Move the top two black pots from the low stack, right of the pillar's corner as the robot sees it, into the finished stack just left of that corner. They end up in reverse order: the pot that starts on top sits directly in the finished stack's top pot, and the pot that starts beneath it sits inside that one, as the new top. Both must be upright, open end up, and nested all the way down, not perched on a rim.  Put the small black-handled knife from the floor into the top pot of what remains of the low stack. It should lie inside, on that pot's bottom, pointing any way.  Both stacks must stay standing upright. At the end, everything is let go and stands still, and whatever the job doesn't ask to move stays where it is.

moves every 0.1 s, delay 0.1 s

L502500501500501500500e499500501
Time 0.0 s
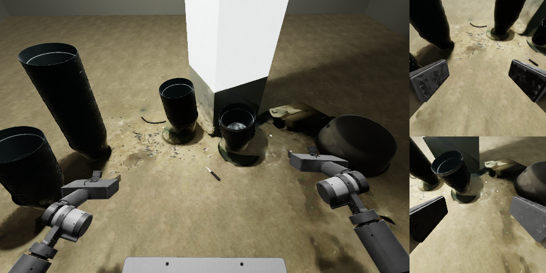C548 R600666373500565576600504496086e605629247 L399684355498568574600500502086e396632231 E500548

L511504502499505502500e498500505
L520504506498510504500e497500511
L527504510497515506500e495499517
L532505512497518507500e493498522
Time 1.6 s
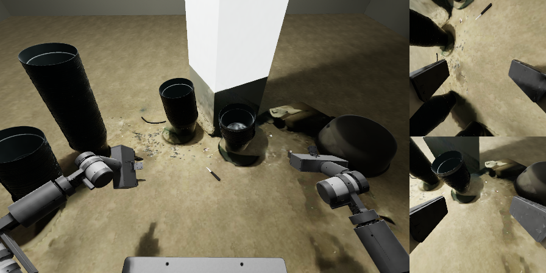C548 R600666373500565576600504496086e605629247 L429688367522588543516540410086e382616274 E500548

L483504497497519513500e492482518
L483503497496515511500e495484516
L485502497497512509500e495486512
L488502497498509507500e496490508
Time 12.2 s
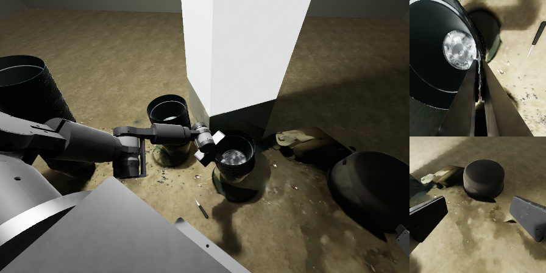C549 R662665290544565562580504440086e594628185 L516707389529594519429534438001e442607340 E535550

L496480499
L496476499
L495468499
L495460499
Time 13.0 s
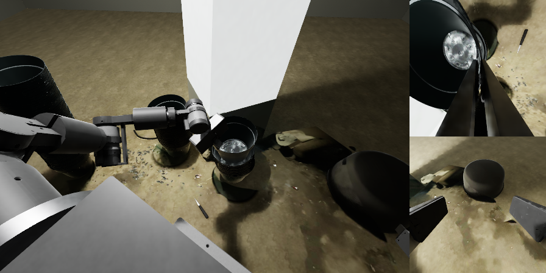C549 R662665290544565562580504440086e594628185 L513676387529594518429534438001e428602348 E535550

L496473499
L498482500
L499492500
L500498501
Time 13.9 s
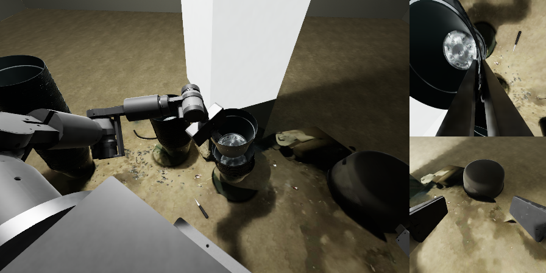C549 R662665290544565562580504440086e594628185 L509664385527595517429532437001e425598351 E535550

L466468483492493510499
L459464484491492512499
L456462485490491513499
L453461490492490509499
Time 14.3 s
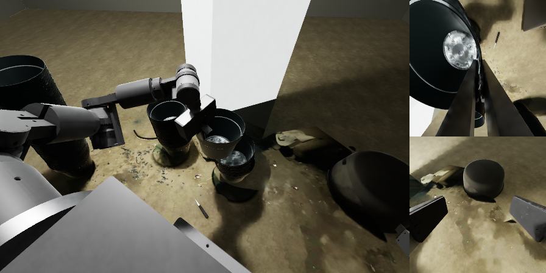C549 R662665290544565562580504440086e594628185 L494651378510599507433512427001e422591355 E535550

L452463494495491506499
L450468502497491503499
L448470510499490500499
L448476520500490499499
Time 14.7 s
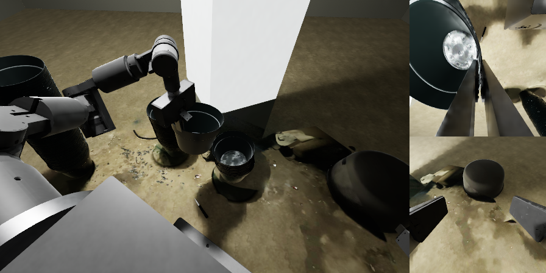C549 R662665290544565562580504440086e594628185 L470634378503600501445502417001e410582357 E535550

L450481528500490499499
L454487538501488499499
L461493544502488498499
L470500550504487497499
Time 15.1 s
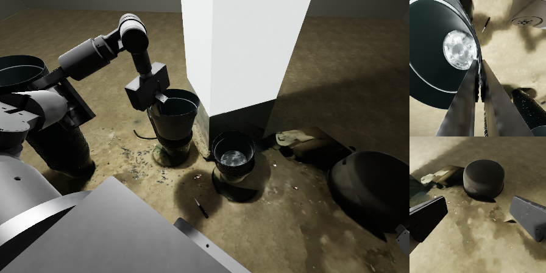C549 R662665290544565562580504440086e594628185 L453628391504600502457504410001e398577356 E535550

L476505556507486496499
L482510558507487496499
L485512559507487496499
L491510551506489496499
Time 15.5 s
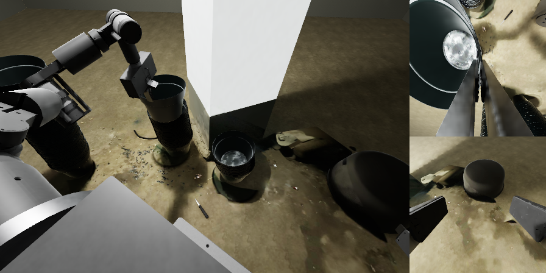C549 R662665290544565562580504440086e594628185 L442631415509599512476514404001e395575356 E535550

L492509543505491497499
L495506530504494498499
L497503519502496499499
L499501509
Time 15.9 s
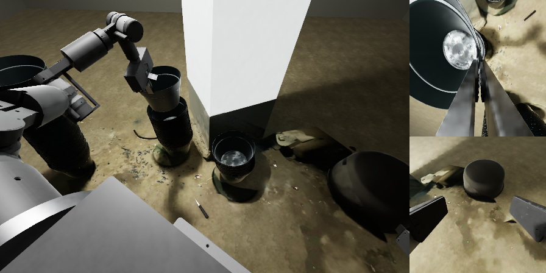C549 R662665290544565562580504440086e594628185 L439634431511597520489521403001e400574358 E535550

L501500503
hold
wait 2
L501507501500499500499
L503515501500498500499
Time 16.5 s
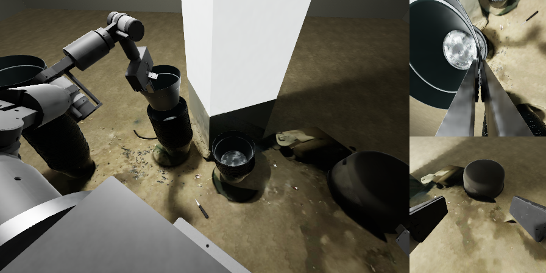C549 R662665290544565562580504440086e594628185 L440635432511597520490521403001e402574358 E535550

L506531502500495500499
L508544503500492501499
L508552502500495501499
L508554501
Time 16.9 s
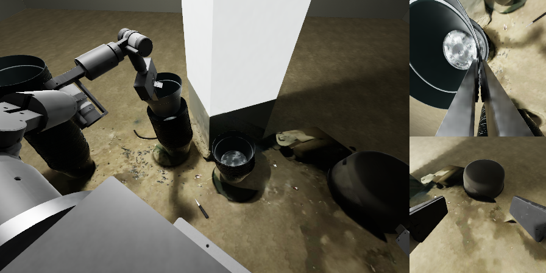C549 R662665290544565562580504440086e594628185 L442649434509597521498521402001e405580357 E535550

L505547499
L503538499
L502528500
L502520499
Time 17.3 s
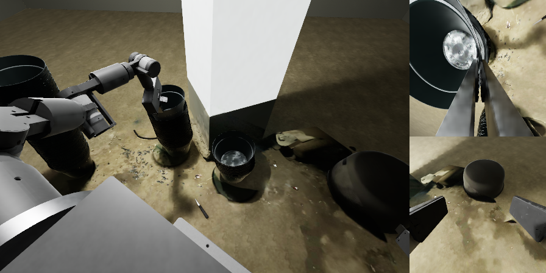C549 R662665290544565562580504440086e594628185 L444668434509597521498521402001e410586356 E535550

L502518499
L502517500
L501515500
L501513500
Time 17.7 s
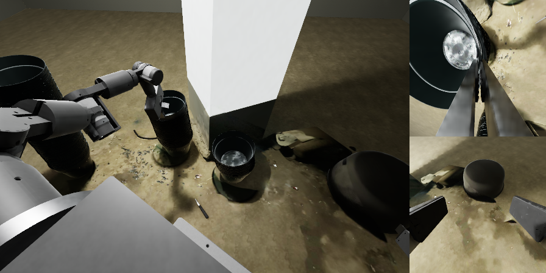C549 R662665290544565562580504440086e594628185 L445676433508597521498521402001e414588356 E535550

L501506500500500500524
L501501501500499500524
L500500500500499500509
hold
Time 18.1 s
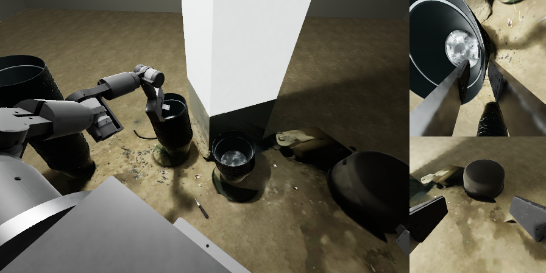C549 R662665290544565562580504440086e594628185 L445678434508597521498521402025e416588356 E535550

hold
hold
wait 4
L499492500
L499484500
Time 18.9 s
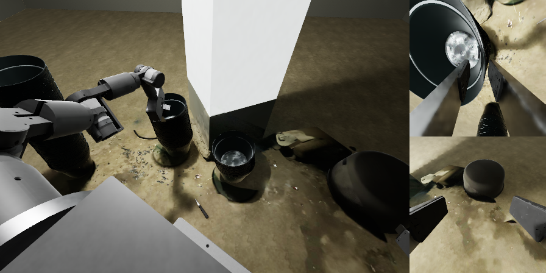C549 R662665290544565562580504440086e594628185 L446677433509597521498521402025e415588356 E535550

L506473495501503500500
L514464489501506500500
L529487479501511500500
L543511471502516499500
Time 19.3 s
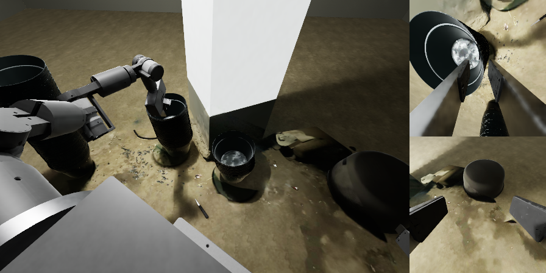C549 R662665290544565562580504440086e594628185 L450666430510597522492523403025e410588355 E535550

L546520468502516499500
L546521469502515500500
L548521468503516500505
L548520468503517499505
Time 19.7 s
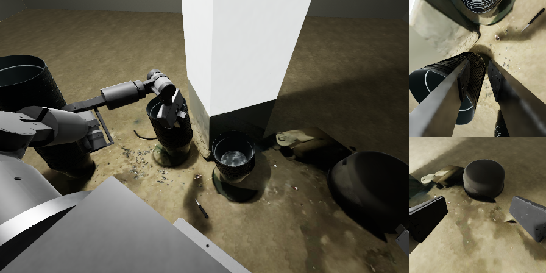C549 R662665290544565562580504440086e594628185 L470674417516596522469526409026e411595351 E535550

L547520468502516499500
L546520469502516499500
L549520468503517499500
L549520468503516499500
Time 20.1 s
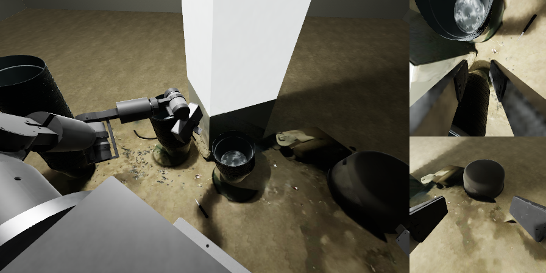C549 R662665290544565562580504440086e594628185 L490682404523595521448530420029e419602348 E535550

L548521468502516499500
L546521469502517500500
L537525478502512500500
L526528486501506499500
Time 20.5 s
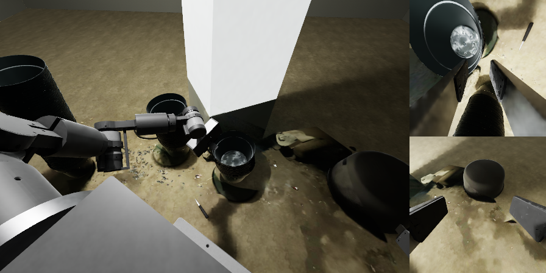C549 R662665290544565562580504439086e594628185 L510692391528594518431533435029e430606344 E535550

L514523493
L506517498
L502508501
hold
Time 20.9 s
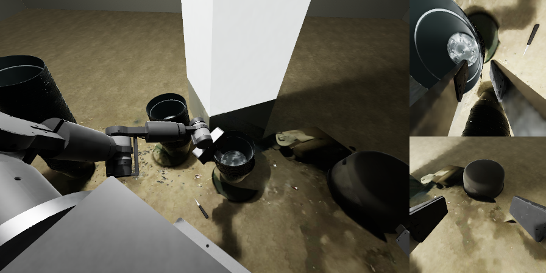C549 R662665290544565562580504440086e594628185 L515701388528594518429533438029e437607341 E535550

hold
hold
hold
L501505500
L502510500
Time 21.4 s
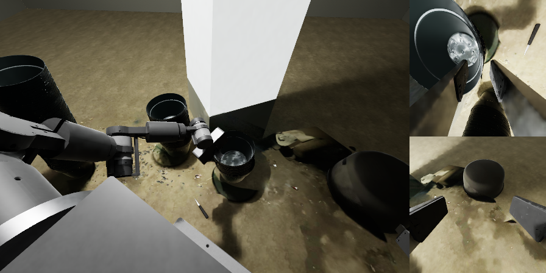C549 R662665290544565562580504440086e594628185 L515702388529594518429533438029e438607341 E535550

L503514501500500500493
L504516501500500500493
L502513501500500500495
L503510501
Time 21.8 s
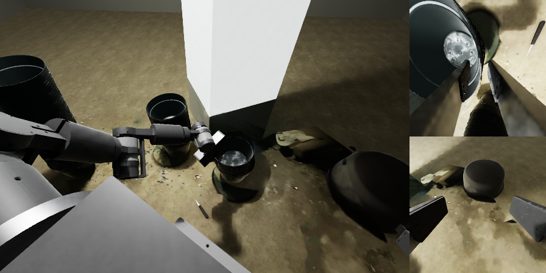C549 R662665290544565562580504439086e594628185 L516708389528594518429533438022e443607340 E535550

L502505501
hold
hold
hold
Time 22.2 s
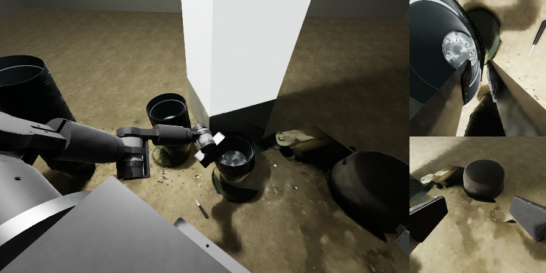C549 R662665290544565562580504439086e594628185 L516710389529594518429534438021e446606339 E535550

hold
L500500499500500500479
L499500500500500500479
hold
hold
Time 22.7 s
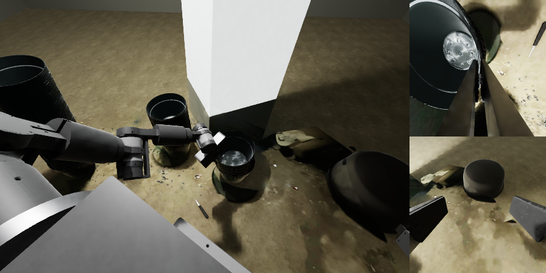C549 R662665290544565562580504439086e594628185 L517709389529594518429534438001e446606339 E535550

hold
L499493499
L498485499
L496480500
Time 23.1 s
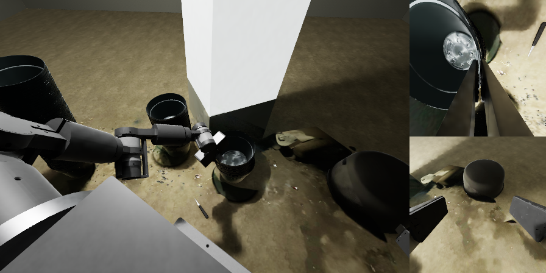C549 R662665290544565562580504440086e594628185 L517707389529594518429534438001e443607340 E535550

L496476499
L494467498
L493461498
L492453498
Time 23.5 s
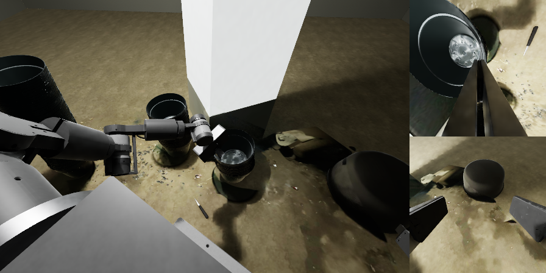C549 R662665290544565562580504440086e594628185 L516694388530594518429534439000e435606343 E535550

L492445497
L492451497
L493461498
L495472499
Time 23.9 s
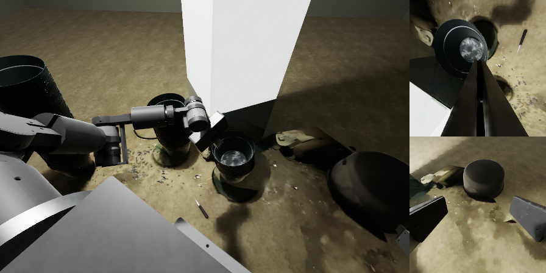C549 R662665290544565562580504440086e594628185 L512672386529594518428534439000e427602348 E535550

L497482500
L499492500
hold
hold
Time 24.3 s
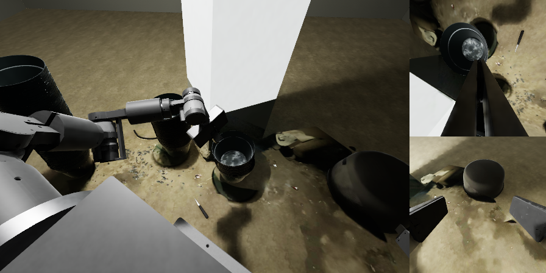C549 R662665290544565562580504440086e594628185 L512667386529594518428534439000e426601349 E535550

hold
L501508500500499500514
L502515501500499500506
L504530502
L505545503
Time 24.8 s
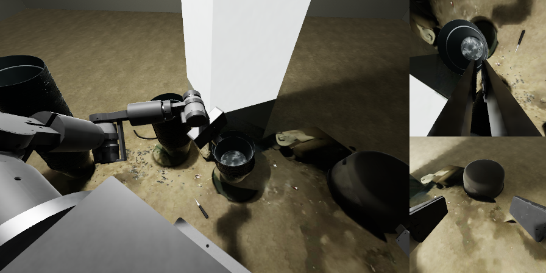C549 R662665290544565562580504440086e594628185 L512672387529594518429534438004e427602348 E535550

L506551502500499500515
L507554503500499500516
L506547503500500500510
L504540503499499500506
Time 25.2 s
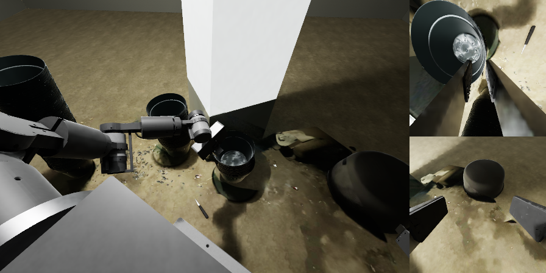C549 R662665290544565562580504440086e594628185 L514694389528594519430534438020e434606343 E535550

L506529501
L505521500
L504517501
L503514501
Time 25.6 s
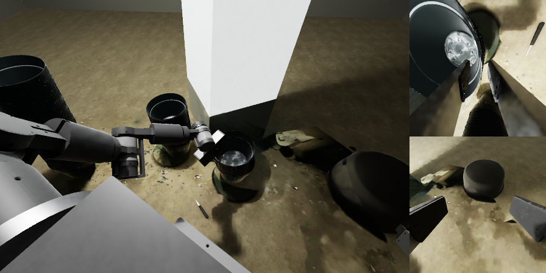C549 R662665290544565562580504439086e594628185 L516707389528594518430533437023e442607340 E535550

L503507500
L502501499
hold
hold
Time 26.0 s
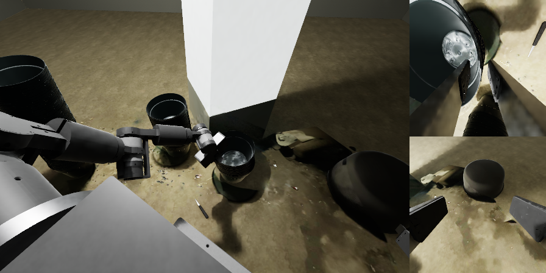C549 R662665290544565562580504439086e594628185 L517710389528594518430533437023e446606339 E535550

hold
hold
L500500500500500500476
L500500500500500500476
hold
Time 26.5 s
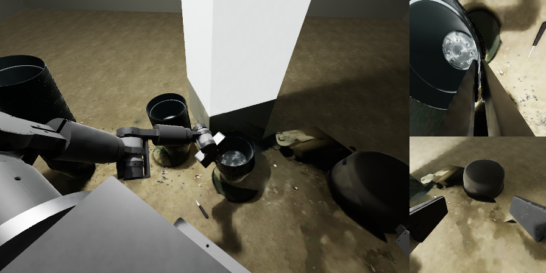C549 R662665290544565562580504439086e594628185 L517709389529594518430534437002e445606339 E535550

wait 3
L499492500
L498485500
L496480499
L495476499
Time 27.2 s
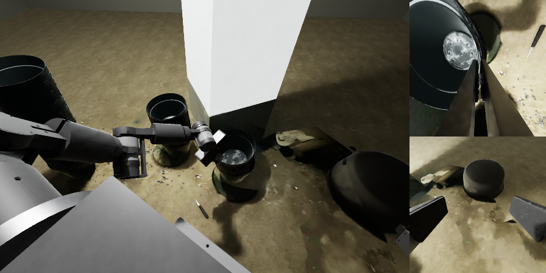C549 R662665290544565562580504439086e594628185 L517703389529594518430534437001e441607341 E535550

L494468499
L494461498
L493452497
L492446496
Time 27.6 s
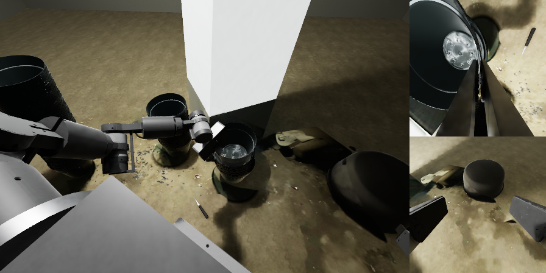C549 R662665290544565562580504440086e594628185 L515689388529594518430534437001e433606344 E535550

L491453497
L494460498
L496474499
L498482500
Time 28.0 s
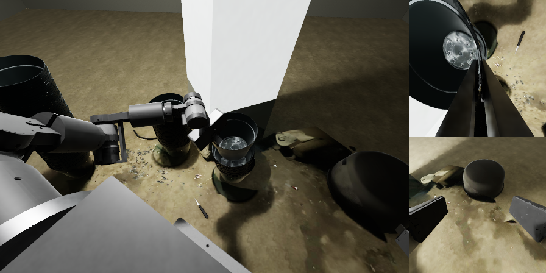C549 R662665290544565562580504440086e594628185 L512671386529594518430534437001e427602348 E535550

L499491500
L500497500
hold
hold
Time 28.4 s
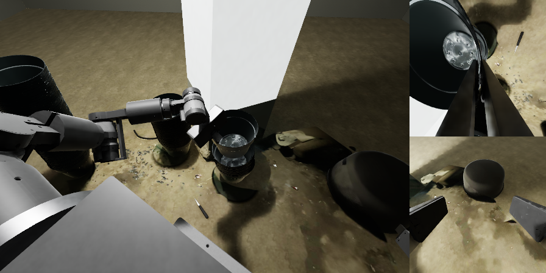C549 R662665290544565562580504440086e594628185 L512667386529594518430534437001e426600349 E535550

hold
L494494497499499501499
L488488493498498503499
L476476488495495507499
L467465483493493509499
L461460483491492511499
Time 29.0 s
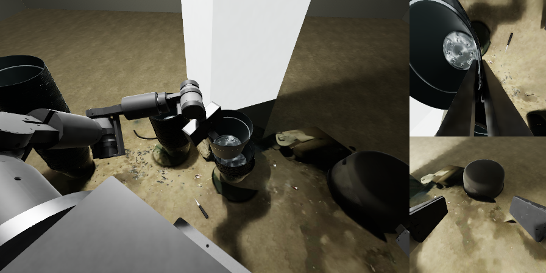C549 R662665290544565562580504440086e594628185 L504660381521597514431525432001e424597351 E535550

L456459484490491513499
L454458489492491510499
L453460494494491507499
L450462502497490503499
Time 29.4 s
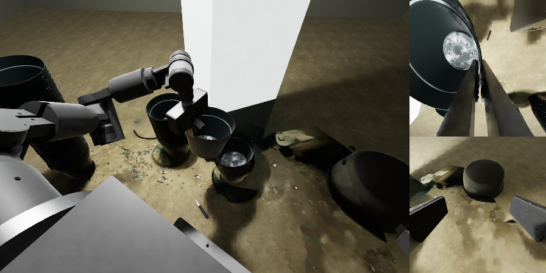C549 R662665290544565562580504440086e594628185 L485642376504600503439505421001e420589356 E535550

L450466509499490500499
L450473519500489500499
L450476528500488500499
L456484538501487499499
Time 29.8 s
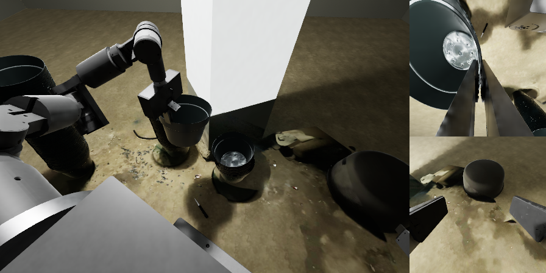C549 R662665290544565562580504440086e594628185 L463629381503600502453503412001e406582357 E535550

L461490545502487498499
L470497552504486497499
L476503558507485496499
L482508559507486496499
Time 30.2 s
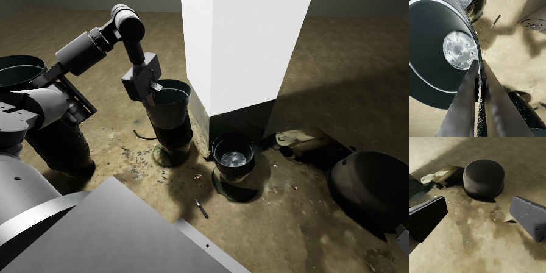C549 R662665290544565562580504440086e594628185 L448626402506600507473508404001e398576356 E535550

L487511560507486497499
L490510552506488497499
L493508545505490497499
L495506531503493498499
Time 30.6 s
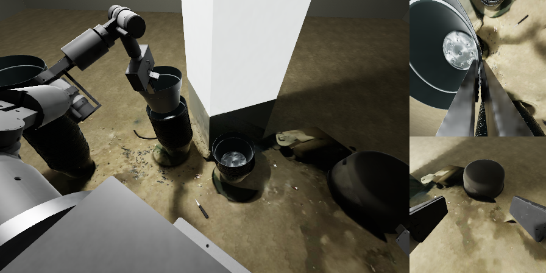C549 R662665290544565562580504440086e594628185 L442630426509598518493518402001e401574358 E535550

L498503519502496499499
L499501509
L500500502
hold
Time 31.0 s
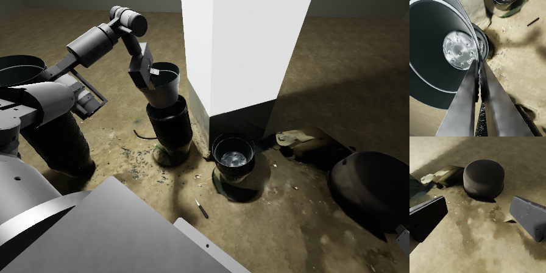C549 R662665290544565562580504440086e594628185 L441631433509597520499521402001e405573359 E535550

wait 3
L500508500
L501515500
L501531500500502500499
L502545499500503500499
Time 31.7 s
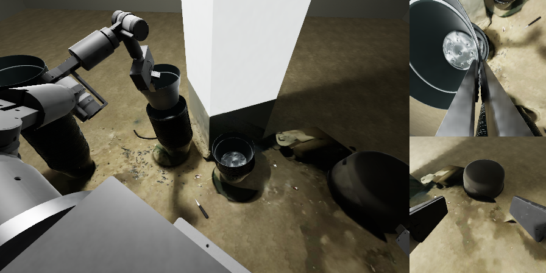C549 R662665290544565562580504440086e594628185 L441636433509597521498521402001e405575359 E535550

L502552498
L503555498
L503547499
L503539499
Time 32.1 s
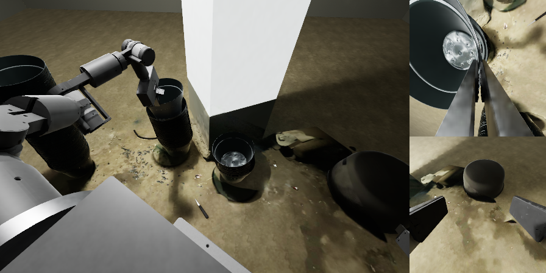C549 R662665290544565562580504440086e594628185 L442660433509597520496521402001e407584356 E535550

L501528499
L502521499
L501517500
L502517499
